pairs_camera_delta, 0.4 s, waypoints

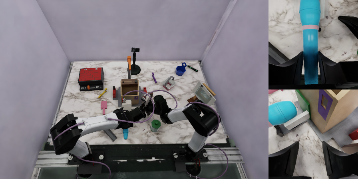R 42 127 1018, -78 -15 60, 51 -70 49, 57. L -53 200 926, -4 -1 100, 100 -2 4, 34. Camera 954, 2 -56 -83

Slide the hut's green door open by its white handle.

R: position x=+0 y=+0 z=+1 rotation rx=+0.5 ry=-0.1 rz=+0.1 grip=+1 | L: position x=+1 y=-4 z=-1 rotation rx=+1.4 ry=-0.4 rz=-0.3 grip=-34
